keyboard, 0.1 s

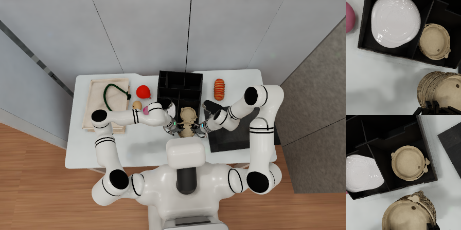R 100 1142 320, -27 96 10, 90 29 -32, 5. L 16 1142 324, 29 96 4, 95 -29 14, 7. Camera 1278, -1 94 34, 100 1 0

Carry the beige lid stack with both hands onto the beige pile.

R> w3 x5 L> d1 w3 x7
